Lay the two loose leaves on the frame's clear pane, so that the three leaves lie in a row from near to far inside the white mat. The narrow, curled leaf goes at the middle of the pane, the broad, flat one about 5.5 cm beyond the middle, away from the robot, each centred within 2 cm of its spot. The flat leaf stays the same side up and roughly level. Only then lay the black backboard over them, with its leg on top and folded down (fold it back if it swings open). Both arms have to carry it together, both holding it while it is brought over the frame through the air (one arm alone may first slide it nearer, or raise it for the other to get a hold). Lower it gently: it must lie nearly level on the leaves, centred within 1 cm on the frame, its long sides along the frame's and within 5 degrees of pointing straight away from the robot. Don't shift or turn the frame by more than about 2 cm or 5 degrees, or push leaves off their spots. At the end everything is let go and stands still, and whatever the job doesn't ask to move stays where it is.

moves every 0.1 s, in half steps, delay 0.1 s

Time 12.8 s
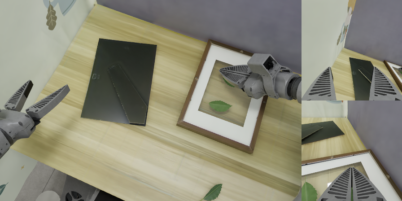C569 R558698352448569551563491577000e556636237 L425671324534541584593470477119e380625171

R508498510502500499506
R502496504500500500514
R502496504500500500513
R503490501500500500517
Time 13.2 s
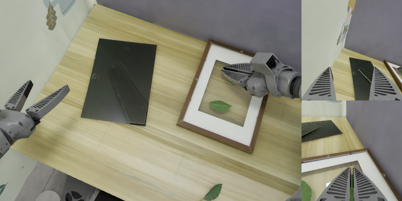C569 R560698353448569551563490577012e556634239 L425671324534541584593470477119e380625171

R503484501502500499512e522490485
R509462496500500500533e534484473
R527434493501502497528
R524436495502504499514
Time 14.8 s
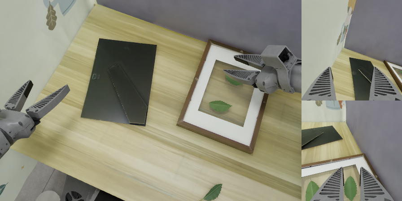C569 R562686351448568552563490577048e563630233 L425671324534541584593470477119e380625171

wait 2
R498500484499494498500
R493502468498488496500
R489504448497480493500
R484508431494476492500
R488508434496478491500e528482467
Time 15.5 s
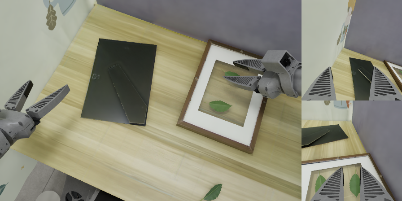C569 R561685344445570546556490582048e565629231 L425671324534541584593470477119e380625171

R490510433496478491506e530478462
R497498434498476490506
R491498430496476491500
R492504454498484494500
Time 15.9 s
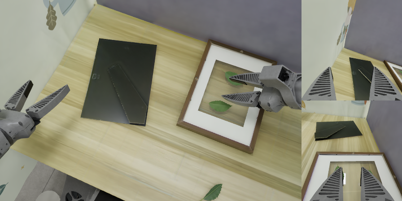C569 R558687330443575534541490591053e569626224 L425671324534541584593470477119e380625171

R492500454500486494500
R487502436497480493500e525470461
R485506422495478493500e528462458
R501490461501486493500
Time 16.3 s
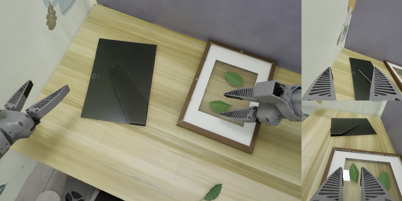C569 R555688318442578524529492595053e573622218 L425671324534541584593470477119e380625171

R498492458501486493500
R489502435497480493500
R487508421494476492500
R495492457500484496500
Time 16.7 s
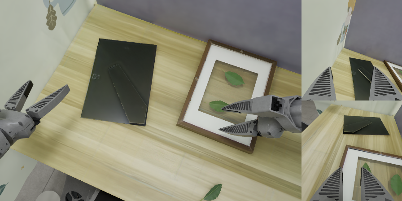C569 R553689306443581515517493598053e576617212 L425671324534541584593470477119e380625171

R494490459502486495505
R487500438497480493505
R488506425496478491500
R497488462502484495500
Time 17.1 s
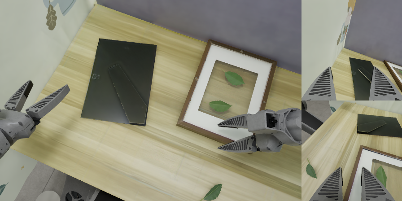C569 R550689295445583507505495600056e579612207 L425671324534541584593470477119e380625171

R493498451498484496500
R489496442500480494500
R490494435499478492500
R494496453500484494500
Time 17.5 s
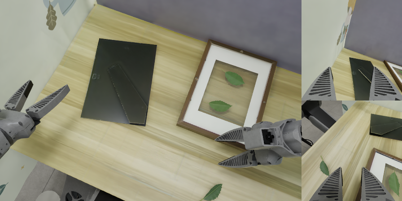C569 R548689283448585498492497600056e580607202 L425671324534541584593470477119e380625171

R496490465502486495500
R488506440498482494500
R488504440500480494500
R493498466502486495500
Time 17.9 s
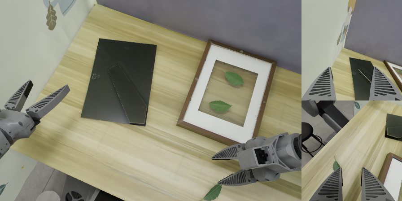C569 R546690272452587491481500598056e580603197 L425671324534541584593470477119e380625171

R496504474501492497500
R494516466499492498500
R492520464499492498500
R491518469497494499500
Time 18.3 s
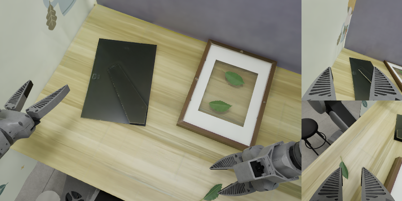C569 R545691266455589489475500597056e580602194 L425671324534541584593470477119e380625171

R492514475497494499500
R493512479
R494510481e500488496
R496510484e498486496
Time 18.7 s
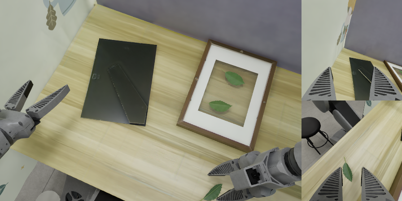C569 R543696259455588484473504596056e579602192 L425671324534541584593470477119e380625171

R508492514507496497500
R500502500
R495508489
R495510489
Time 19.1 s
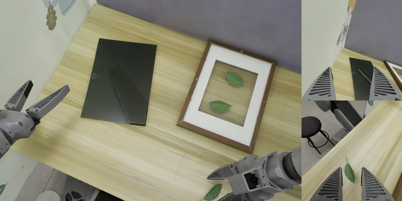C569 R544695261456589486472501596056e579600191 L425671324534541584593470477119e380625171

R496508491
R497504493e502494506
R496504495e502494506
R503494512
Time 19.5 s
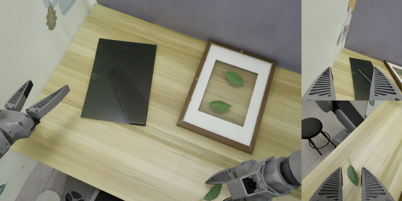C569 R543696258456589485472502596056e579600190 L425671324534541584593470477119e380625171

R501498502
R498502494
hold
hold
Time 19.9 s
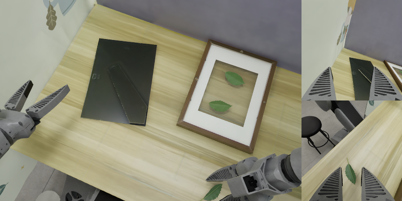C569 R543696260456589486471501596056e579600190 L425671324534541584593470477119e380625171

hold
hold
R501512502500498500495
R503522503500498500495
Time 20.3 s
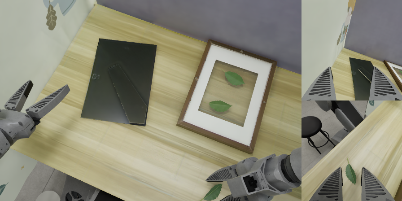C569 R544696260456589486471501596056e579600191 L425671324534541584593470477119e380625171

R503530501498500501494
R503532501498500501494
R502524499498500501494
R498514496498500501494e503486512
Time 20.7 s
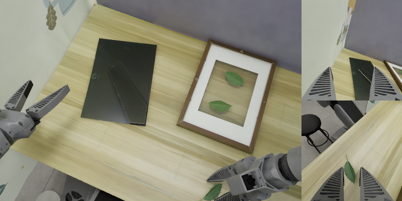C569 R545701261456589486471501596046e580600194 L425671324534541584593470477119e380625171

R497508497500500500494e503486507
R505488522506500498494
R501496508502500499494
R500500500500500500494
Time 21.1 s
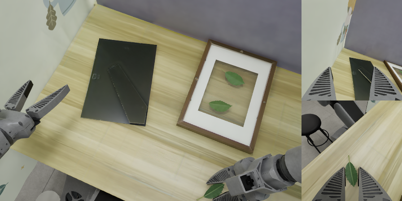C569 R544702260456589486470501596036e580599195 L425671324534541584593470477119e380625171

R500500500500500500494
R500500500500500500494
R500500500500500500494
R500500500500500500494
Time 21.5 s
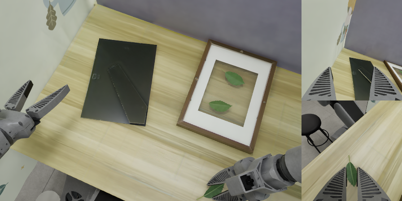C569 R544702260456589486470501596029e580599195 L425671324534541584593470477119e380625171

R500500500500500500495
R500500500500500500495
R500486500500500500507
R500472500
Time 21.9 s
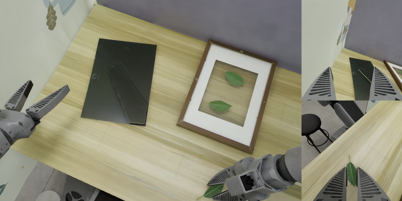C569 R544702260457589485470501595029e580598194 L425671324534541584593470477119e380625171

R501448502
R502430506
R501454508
R501484508e500488500
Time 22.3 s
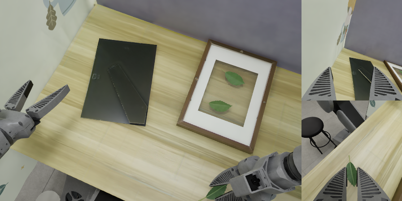C569 R544693260456589485470501595029e579597192 L425671324534541584593470477119e380625171

R502496504e502490504
R506490515
R500494506
R500496504
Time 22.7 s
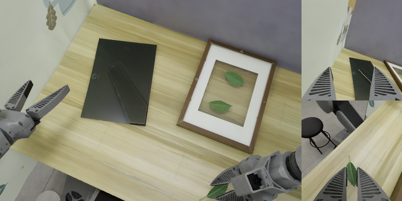C569 R545692260457589485470501596029e579596192 L425671324534541584593470477119e380625171

hold
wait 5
R504496520500508500500
R508490540500516500500
R516486560499524498500
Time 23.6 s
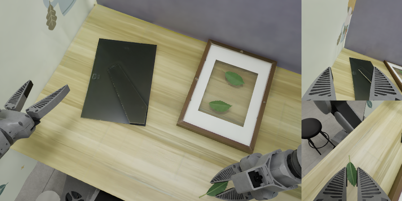C569 R545691262455589487474501596029e580596193 L425671324534541584593470477119e380625171

R521484571499528498500
R520484570501528497500
R521490571501526497500e506470534
R522494573499526498494e507466543
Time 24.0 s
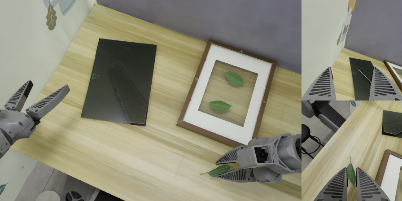C569 R547688274453588495492502600025e581593197 L425671324534541584593470477119e380625171

R529488585502524495495
R516498550501516497494
R515504546499516498494
R517504562500522500494e502484540
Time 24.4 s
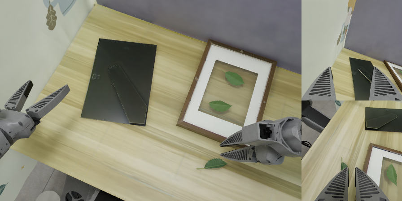C569 R551687287454589503507501600017e581589204 L425671324534541584593470477119e380625171

R521506571499524498495e499484546
R518502549498516496495
R514504549499516498495
R517506562500522500495
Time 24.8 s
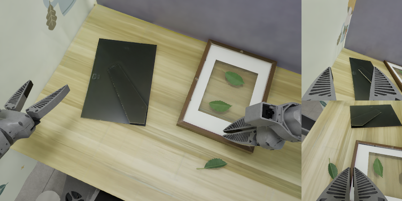C569 R554687299454589509521501598006e581587211 L425671324534541584593470477119e380625171

R520508570499524498500
R515508546497516499500
R513508547497516499500
R516508560497522499500
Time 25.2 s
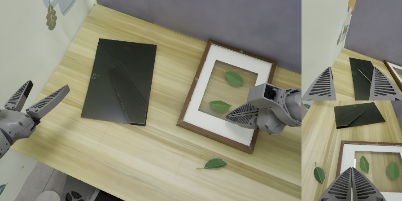C569 R557687311456588515535501594000e581587217 L425671324534541584593470477119e380625171

R518508570499524498500
R512508545499516498500
R511516543497516499500
R516520560497520499500
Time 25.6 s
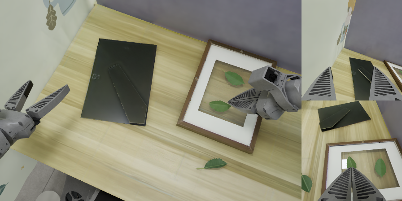C569 R560688322459588521547501588000e579588224 L425671324534541584593470477119e380625171

R515524559499518498500
R511536547499514498500e485538537
R509550542497510499500e479548539
R507552512496506500500
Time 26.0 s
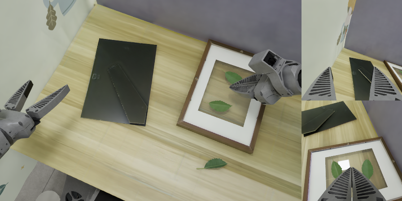C569 R563692335462588527557500582000e577593231 L425671324534541584593470477119e380625171

R497532499
R495510504500500500518
R495504504500500500518
R497500503500500500536
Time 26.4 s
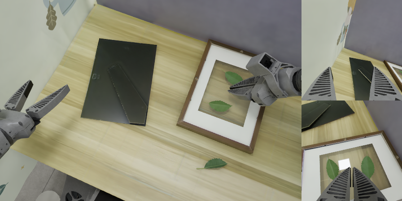C569 R563697335463589526559501581010e575597234 L425671324534541584593470477119e380625171

R499498503500500500527
R500482500500500500520
R501468497500500500509
R511444495500500500506
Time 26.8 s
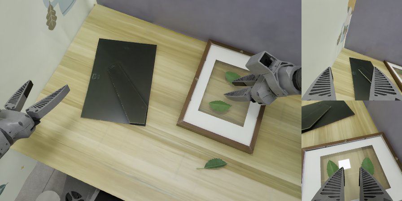C569 R563695335462589526558501581045e575595234 L425671324534541584593470477119e380625171

R516432491
R513456495
R509486496
R506502493
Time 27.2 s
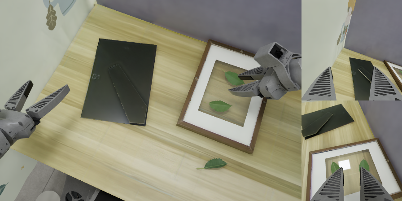C569 R564685335462588526558501581048e576591232 L425671324534541584593470477119e380625171

R504502494
R505502496
R505504496
R503504497
hold
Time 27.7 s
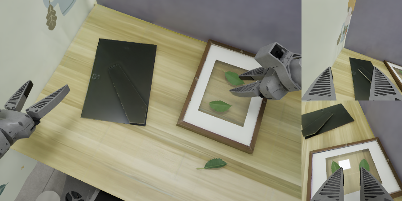C569 R564685335462589526558501581048e576591232 L425671324534541584593470477119e380625171

hold
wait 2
R497500488499496498500
R495502476499490498500
R487500458500478496505
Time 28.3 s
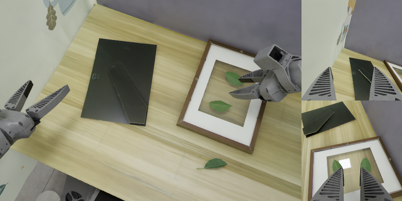C569 R564686332463589524557501582048e577590231 L425671324534541584593470477119e380625171

R479500439500468494505
R481494460501478497500
R482492462502480499500
R479498444500472496500
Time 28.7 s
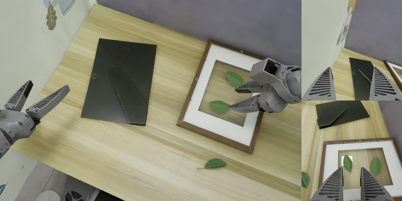C569 R562687323462591517542500591052e578589226 L425671324534541584593470477119e380625171

R479498448500474496500
R479496448501476497506
R477498438500472496506
R476496441500474496500
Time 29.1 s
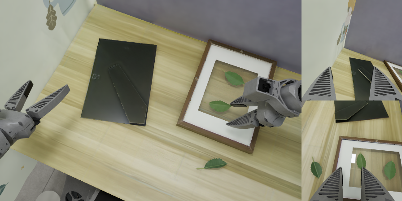C569 R558688310464593509525500597055e580587221 L425671324534541584593470477119e380625171

R476494443501474497500
R477496438500472496500
R478498442498474496500
R476500443499476498500
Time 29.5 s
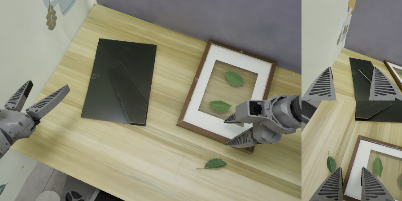C569 R554689298466594502507500600056e581586214 L425671324534541584593470477119e380625171

R477504440501476497500
R478504446501478497500
R481508460501484497500
R485512469500490500500
